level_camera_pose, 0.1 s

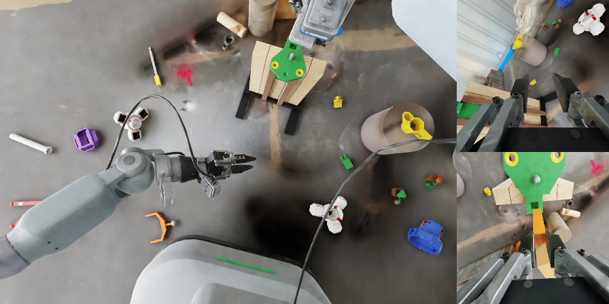R 127 517 298, 2 98 22, -95 -5 32, 16. L 23 709 18, 94 34 9, -22 77 -60, 33. Camera 967, -5 100 7, 100 5 0
R532629324502598522405495532016 L506677255594534509478577440033

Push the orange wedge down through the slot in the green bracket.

R533631326505598521405497533000
